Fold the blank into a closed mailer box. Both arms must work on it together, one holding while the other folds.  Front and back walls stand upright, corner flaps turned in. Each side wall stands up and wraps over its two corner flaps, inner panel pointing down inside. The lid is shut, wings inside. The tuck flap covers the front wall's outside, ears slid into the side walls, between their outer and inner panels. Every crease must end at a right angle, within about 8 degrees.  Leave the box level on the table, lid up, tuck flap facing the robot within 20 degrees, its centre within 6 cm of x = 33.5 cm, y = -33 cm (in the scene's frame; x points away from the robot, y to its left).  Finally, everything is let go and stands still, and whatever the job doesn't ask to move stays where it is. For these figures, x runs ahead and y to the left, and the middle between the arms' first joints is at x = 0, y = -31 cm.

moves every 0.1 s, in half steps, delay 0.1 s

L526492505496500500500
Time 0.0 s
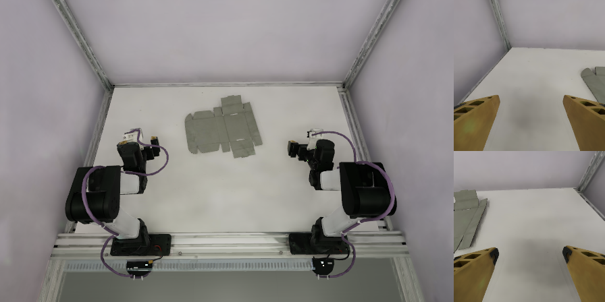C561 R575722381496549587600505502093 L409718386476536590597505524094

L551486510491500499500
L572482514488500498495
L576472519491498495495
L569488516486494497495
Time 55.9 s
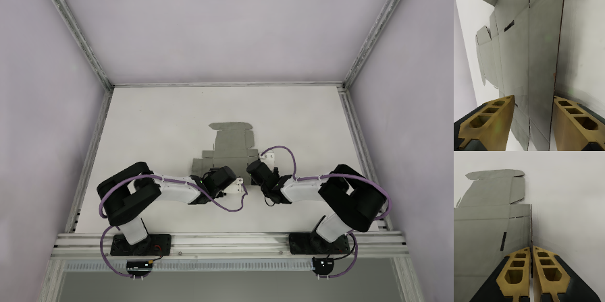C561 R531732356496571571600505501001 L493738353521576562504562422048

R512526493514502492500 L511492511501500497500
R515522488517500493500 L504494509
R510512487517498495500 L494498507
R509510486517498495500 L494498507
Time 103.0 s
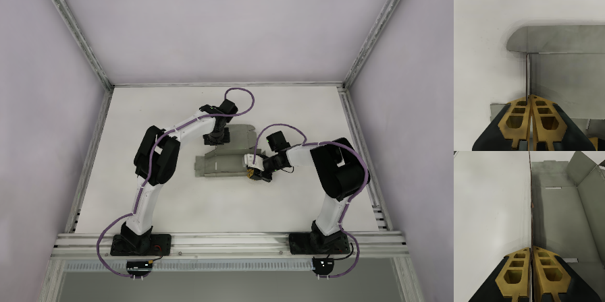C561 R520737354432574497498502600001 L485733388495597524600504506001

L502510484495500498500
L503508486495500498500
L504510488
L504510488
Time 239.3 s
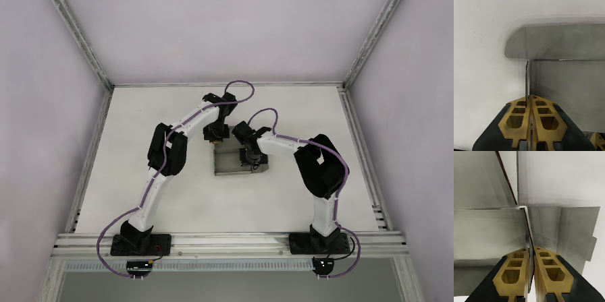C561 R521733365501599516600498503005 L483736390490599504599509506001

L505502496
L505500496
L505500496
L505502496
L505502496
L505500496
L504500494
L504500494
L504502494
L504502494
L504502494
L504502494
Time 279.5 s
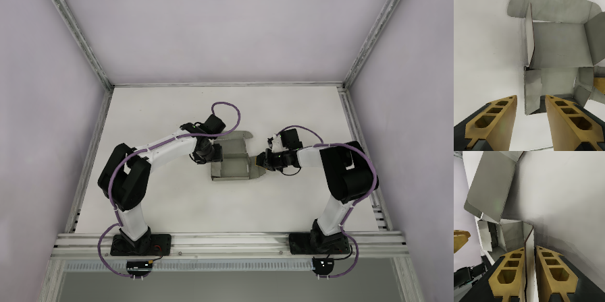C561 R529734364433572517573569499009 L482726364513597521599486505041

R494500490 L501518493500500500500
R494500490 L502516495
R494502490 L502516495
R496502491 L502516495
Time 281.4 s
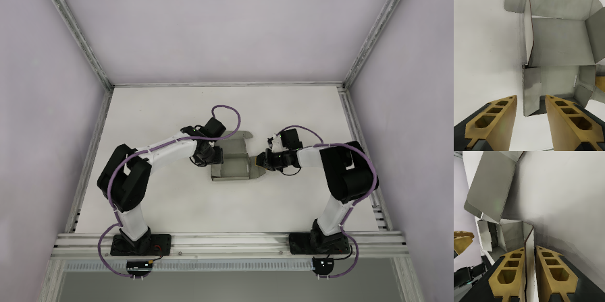C561 R529734364433572517573569499009 L483727363514597521599485505041

R496500491 L499506498
R496502491 L499504498
R496502491 L499504498
R494500490 L499504498
R494500491 L499504498
R496500491 L497504499
R496502491 L497504499
R494500491 L500504500
R496500491 L497504499
R496500491 L497504499
R496502491 L499534496494500500500
R494500491 L501562491490498502500
R496500491 L499562492490498502500
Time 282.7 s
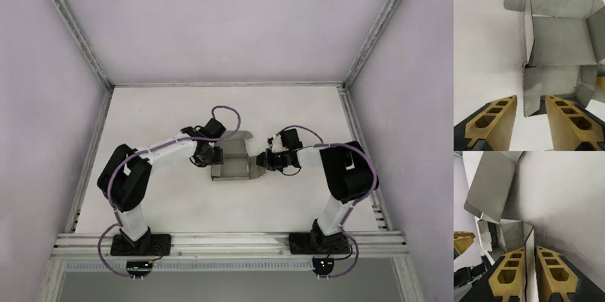C561 R529734364433572517573569499009 L483728363514597521599485505041

R496500491 L502560495493498499500
R496500491 L506548498496498495500
R494502490 L499532503499498509500
R494502490 L490524506498496527500
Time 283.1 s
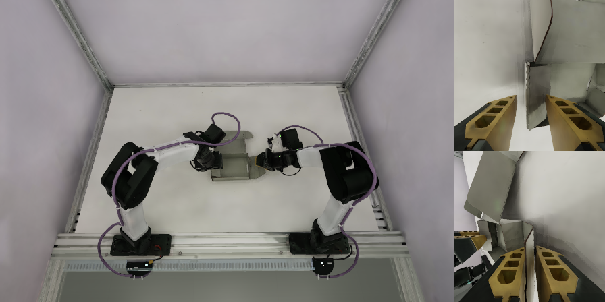C561 R529734364433572517573569499009 L482735362513597519599485506041

R496502491 L491522506498498533496
R497502493 L493518509501498534500
R497502493 L487520505501498534495
R497502493 L484524504499496535500
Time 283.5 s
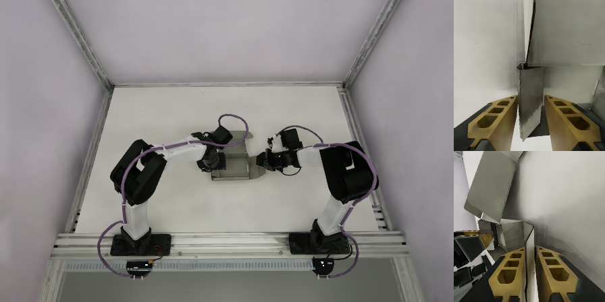C561 R529734364432572517573569499009 L484738362505598520600494506038

R497502493 L481516501497498525492
R497502493 L478508500498498516493
R497502493 L476494505501498508491
R500502494 L478488511506498504494
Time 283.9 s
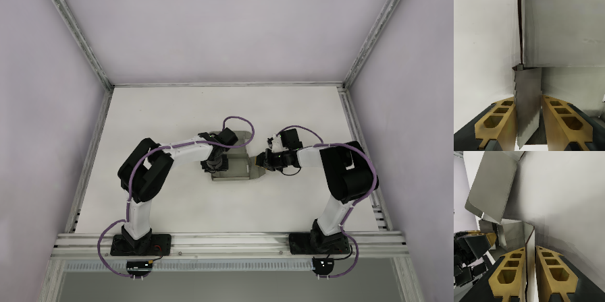C561 R528734364432571517572569499009 L485739362499598520600500505029

R500502494 L480488514507498501490
R500504496 L483488516507498501493
R500504496 L486488519509498501491
R500504496 L487488520509498501494
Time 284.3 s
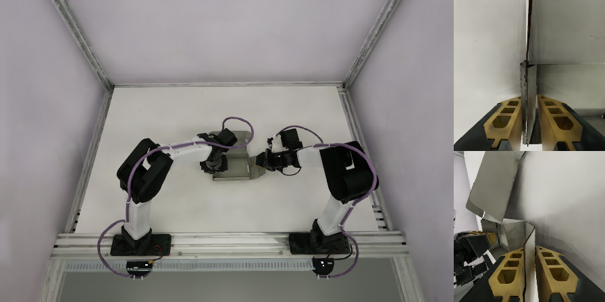C561 R528734364432571517572570499009 L484740362499598520600500505018

R502504495 L486492514505498502500
R502504495 L488496507502498506500
R502504495 L486498503500498506500
R500504496 L486498503500500506500
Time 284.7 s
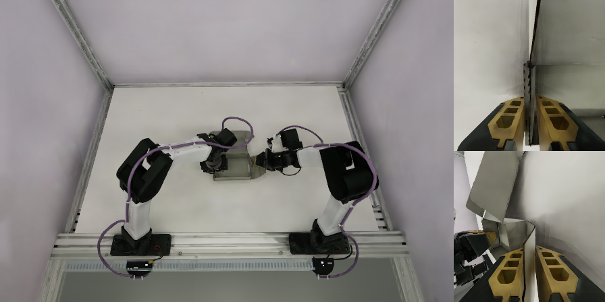C561 R528734364431571516572570499009 L484740362499598520600500506014

R500504496 L486498503500500506500
R502504495 L487498505
R502504495 L487498505
R502504495 L485498506500498506500
R502504495 L485498506500498506500
R502504495 L485498506
R500504496 L487498505
L487498505
L488498507
L486498508
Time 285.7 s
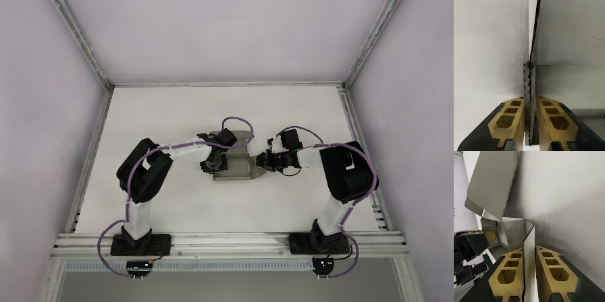C561 R528734363432571516572570499009 L484740362499598520600500506014

L486498508
L488498507
L487498505
L488498507
L488498507
L488498507
L488498507
L486498508
L487498505
L489498504
L489498504
L489498504
L491498504
L491498504
L491498504
L491498504
L493498503
L493498503
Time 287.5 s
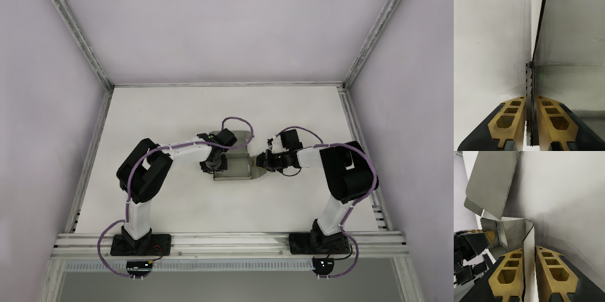C561 R528734363432571516572570499009 L483740362498598521600501506014

L495498504
L495498504
L495498504
L495498504
L495498504
L497498503
hold
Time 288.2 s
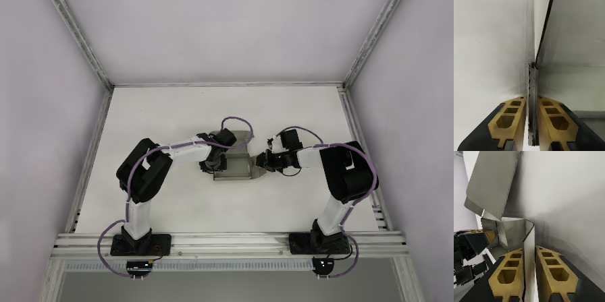C561 R528734363431571516572570499009 L483740362497598520600502506014

hold
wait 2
L501500502500502500493
L501500502500502500493
hold
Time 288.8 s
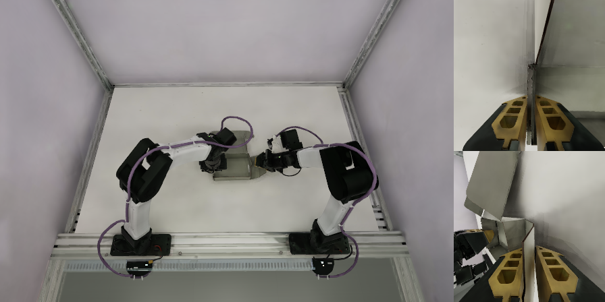C561 R528734363431571516572570499009 L483739362497598521600502507008

hold
hold
hold
hold
hold
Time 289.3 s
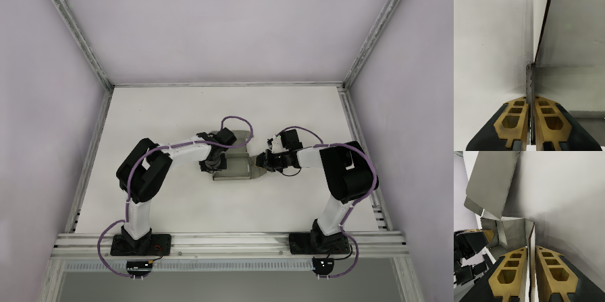C561 R528734363431571516572570499009 L483739363497598521600502506006

hold
hold
R498488501498500501500
R496476500496498500500
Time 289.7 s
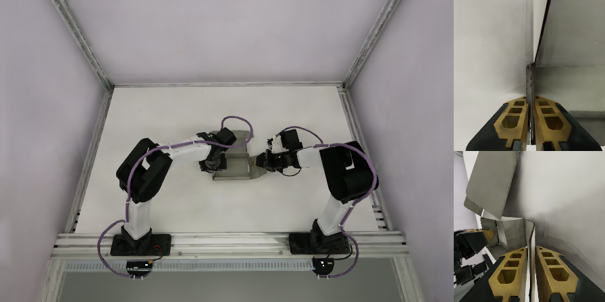C561 R528734363431571516572570499009 L482739363497598521600502506006

R492466501500498500500
R487454505503496501500
R487454510505498502511
R487454511505500502511
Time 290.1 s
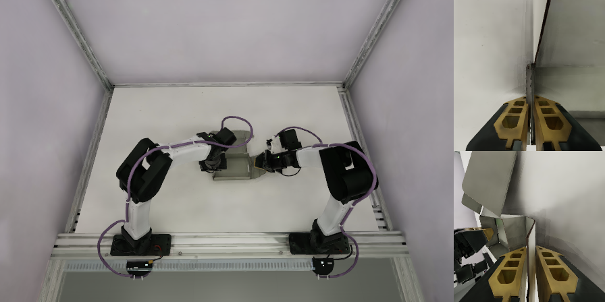C561 R527734362432572514572569498011 L482739363497598521600502506006

R487456511505500502517
R488460509504500500511
R487460510504500500516
R487458510506502500510
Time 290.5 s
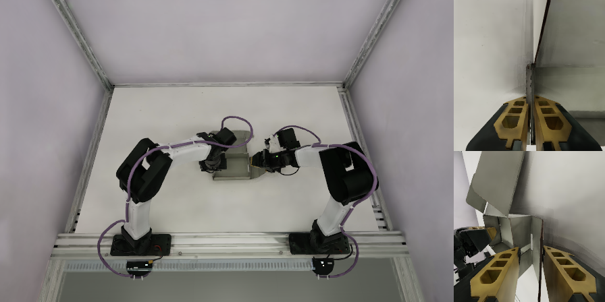C561 R526732362431571513572569499032 L482739363497598521600502506006

R487458511506502500516
R487458511506502498511
R488458513506502498516
R487458511506502498510
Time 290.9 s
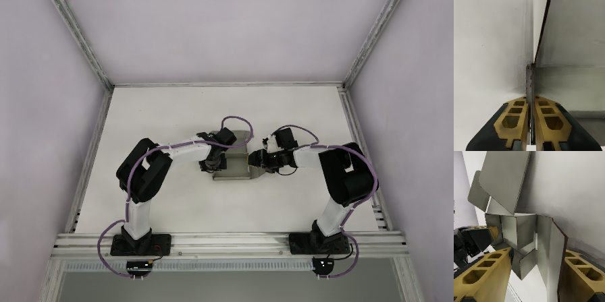C561 R524731362432572513573569499052 L482739363497598521600502506006

R487462510505502496506
R486464508505502491500
R485468506504504490500
R485468506506504487500
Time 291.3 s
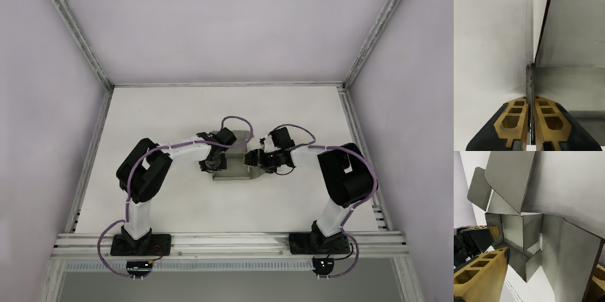C561 R521731361434574512575567500060 L482739363497598521600502506006

R485466506506504487500
R487462510506504487500
R492462512507504491500
R494462511507504491500
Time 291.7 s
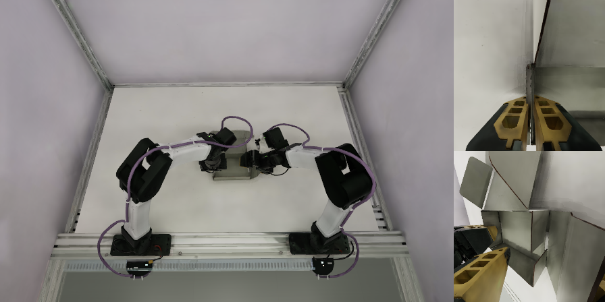C561 R518731360439578512579562500060 L482739363497598521600502506006

R491462510505504491500
R491460510505504491500
R494466511505504496500
R496472510506504498500
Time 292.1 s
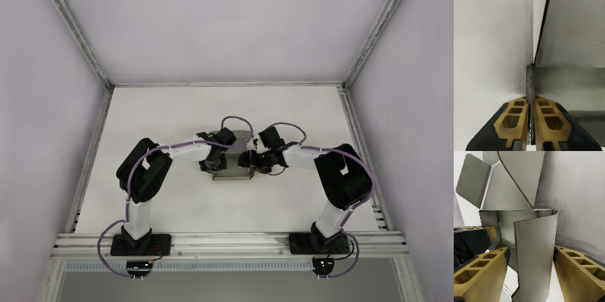C561 R517730360443581512582558500060 L482739363497598521600502506006

R500472511504504500500
R500472511506502500500
R500472511
R500472511504502500500
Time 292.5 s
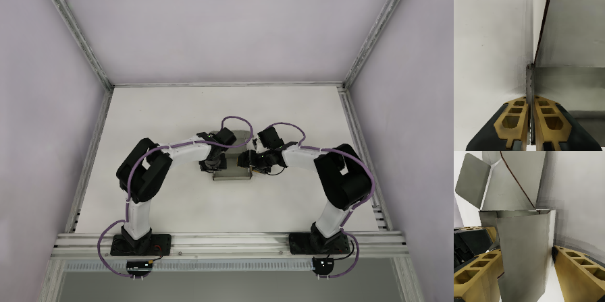C561 R516730360443582512582557500060 L482739363497598521600502506006

R500472511
R500472511
R500472511
R500472511505502502500
R500472511507502501500
R499476509
R499480509
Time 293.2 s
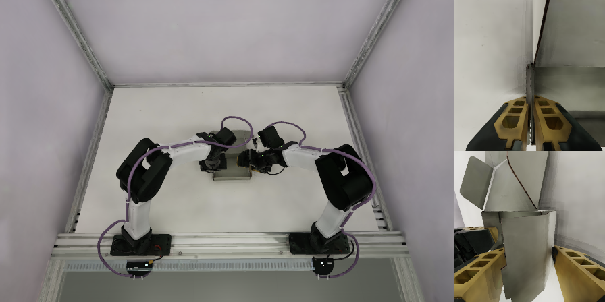C561 R516729360443581513582557500060 L482739363497598521600502506006

R500484506
R500484506
R500484506
R499484507
R499484507
R500486506
R500488504
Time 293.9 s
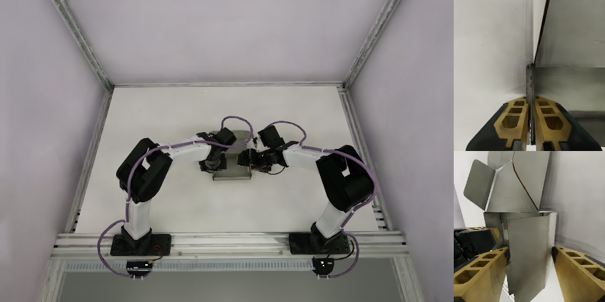C561 R516729360443581514582557500060 L482739363497598521600502506006

R500488504
R500488504
R500488504
R500488504
R500490504
R500494504
hold
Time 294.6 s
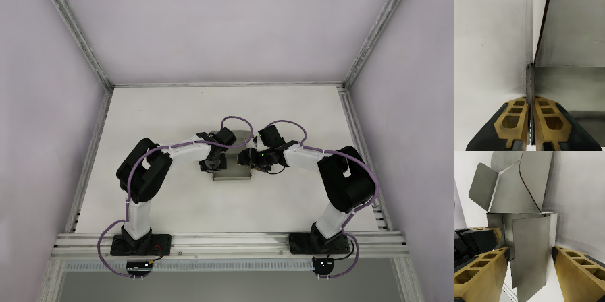C561 R516727361443581515582557501060 L482739363497598521600502506006

hold
hold
R505486502498500501493
R510470504499498503493
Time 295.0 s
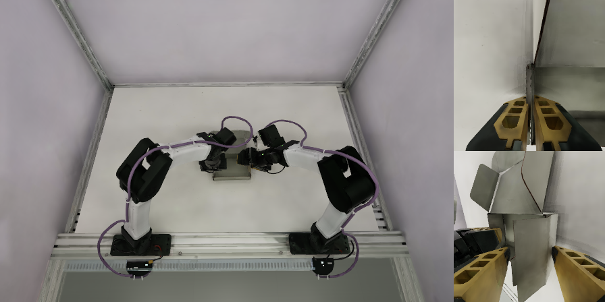C561 R516727361443581515582557501059 L482739363497598521600502506006

R511460500498496505488
R507456495499494507491
R494476502501496508493
R478496511505496507500
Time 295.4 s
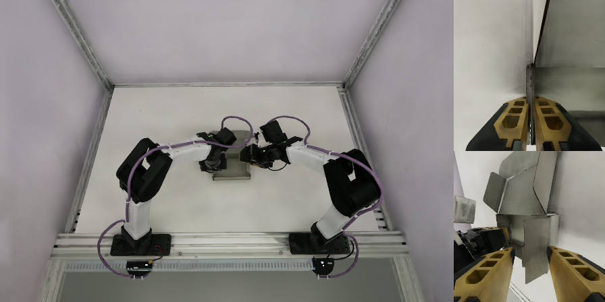C561 R517721361442580516581558501045 L482739363497598521600502506006

R477514507501498504500
R477522507499498503500
R479532496495496504495
R481542486491496504495
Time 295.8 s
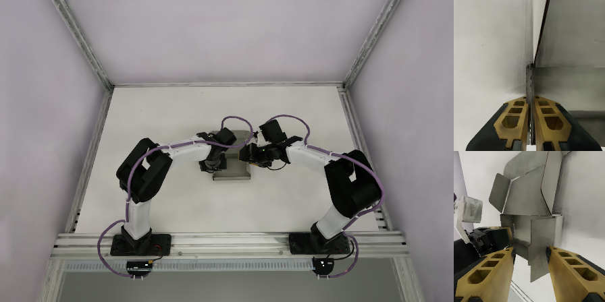C561 R515720361441579516581559501043 L482739363497598521600502506006

R483544485491498506495
R484544483493498505500
R489550487494498502494
R491552493495500498495
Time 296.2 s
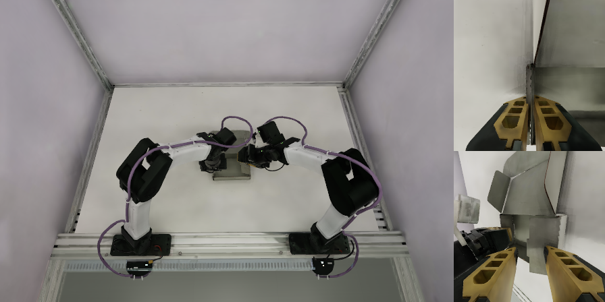C561 R514722361441579516580560501036 L482739363497598521600502506006

R495522498499500496500
R502488499501502493500
R504480500502500495500
R504476500
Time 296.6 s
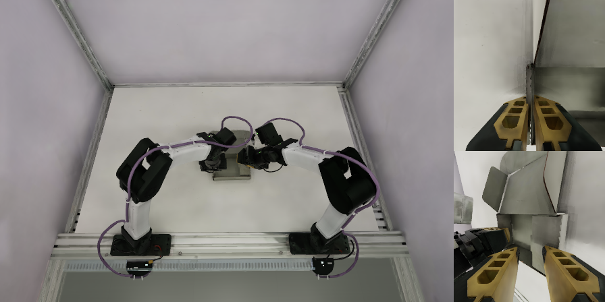C561 R513723361442580515581559500033 L482739363497598521600502506006

R520486503503500490505
R535500501500500485505
R542508503500500483500
R542510503500498483505
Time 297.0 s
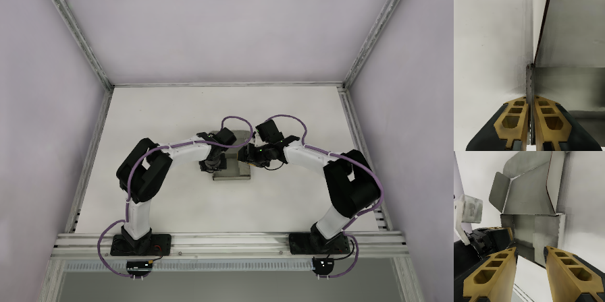C561 R515720361444582516583556500037 L482739363497598521600502506006

R542508503500498485505
R538506502503498486500
R533506502501498487500
R527504502502498488500
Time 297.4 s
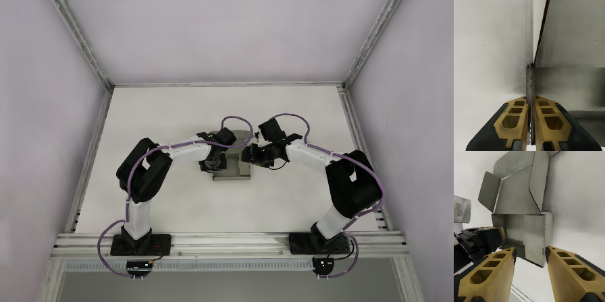C561 R519721361450585516586551499042 L482739363497598521600502506006

R516508502501496493500
R506510500501496497500
R499512498500496500500
R502512499
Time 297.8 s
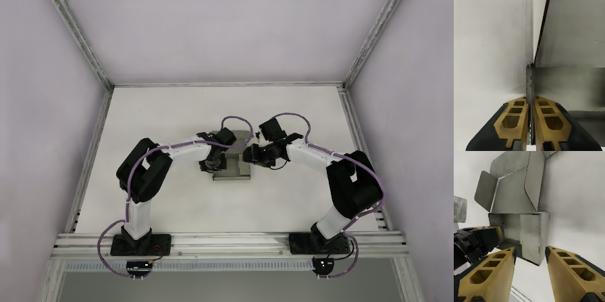C561 R520721361452586516587549500042 L482739363497598521600502506006

R502512499
R503512501
R502512499
R503512501
R503512501
R503512501
R503512501
R503512501
R502512499
R502512499
R502512499
R502512499
R502512499 L500500500500500500519
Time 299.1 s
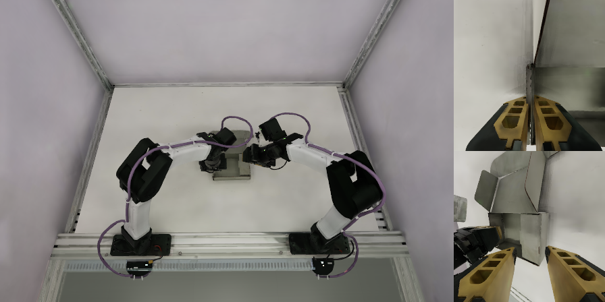C561 R520721361452586516587549501042 L482739363497598521600502506006

R502512499 L500500500500500500518
R501512497 L500500500500500500511
R503512497
R501508497
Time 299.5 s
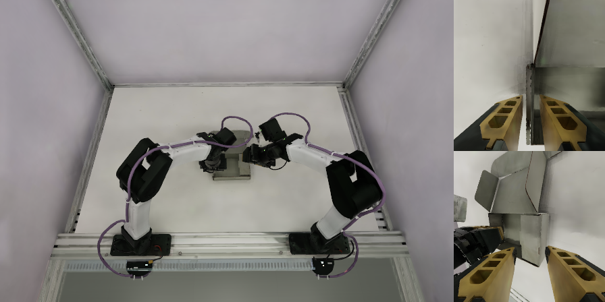C561 R520721361452586516587549502042 L482739363497598521600502506024

R502506499
R502506499
R502506499
R502506499 L499474496498500501500
R502506499 L495450493495500504500
R502506499 L495436493
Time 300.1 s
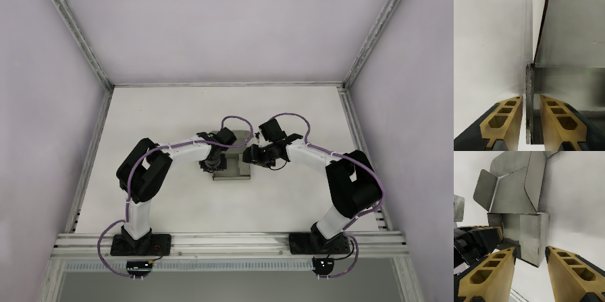C561 R520722361452586516587549502042 L483738363497598521600502506024

L492432490
L488434485497500503500
L485430484
L489422489502500499506
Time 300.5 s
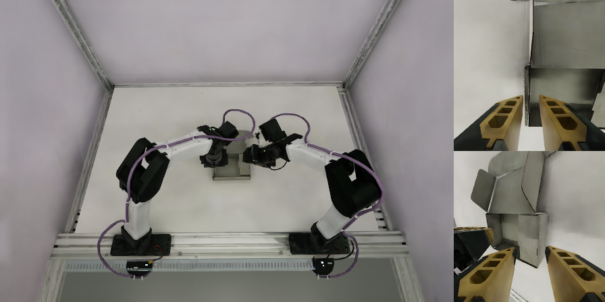C561 R520722361452586515588548501042 L483732364495598519600504506024

L490420491502498499506
L494456500491500499506
L494492507481500501500
L492504518478500500506
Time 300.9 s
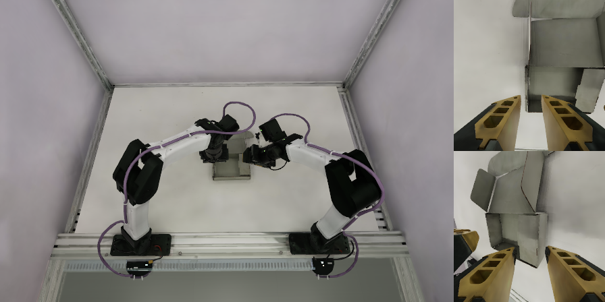C561 R520722361452586515588548501042 L484724365497598520600502506031

L485514523478502504500
L484506524480504504506
L487494527484506502500
L488492529486506501505
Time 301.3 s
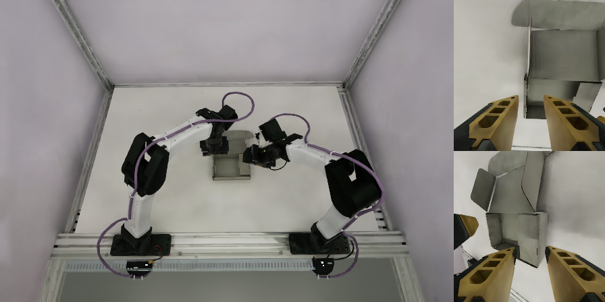C561 R520722361452586515587549501042 L484724372497599513600502508038

L486496525484506504500
L485498523483506505506
L485498523483506505505
L483498522482504503506
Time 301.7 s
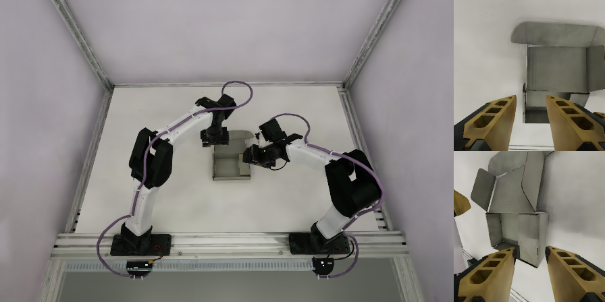C561 R520722361452586515587549501042 L485723380499599510600501508044

L482498520482504503500
L484518515488504503500
L491536510496506501500
L491552495497506503500
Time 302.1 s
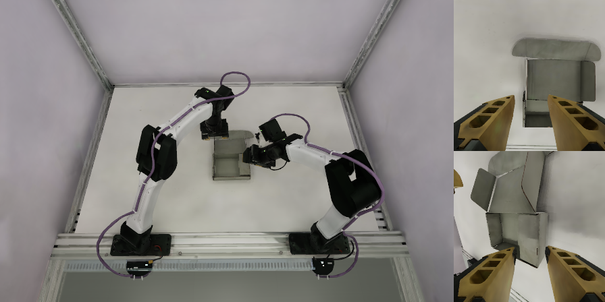C561 R520722361452586515587549501042 L484722386499600508600500508048

L493564492495506504500
L493562494497504503500
L497558497
L497558497
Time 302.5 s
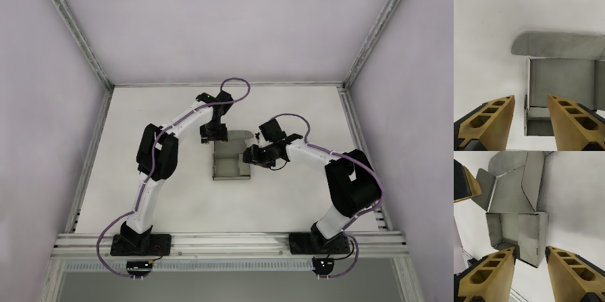C561 R520722361452586515587549501042 L483729385498600507600501508048

L497554497
L497546497
L494526490495504515466
L490508480493504526466
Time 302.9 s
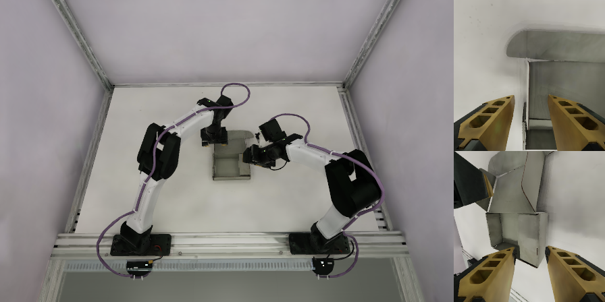C561 R520722361452586515587549501042 L484734385499600507600501508041

L490502487495502519481
L492496490497502510500
L487500490496500506500
L486500491496500506500
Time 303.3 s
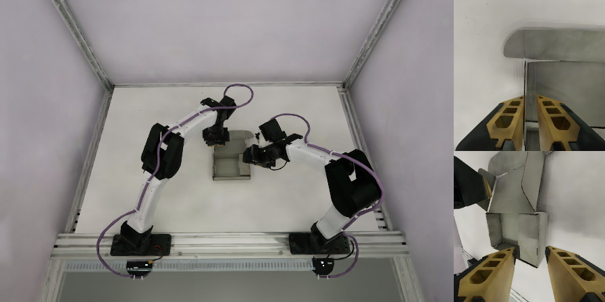C561 R520722361452586515587549501042 L484735386495600506600504506015

L487500490496500506500
L487500490496500506500
L487500490496500506500
L487500490496500506500
L489500489496500506500
L489500489496500506500
L490500491498500505500
L488500492
L489500494
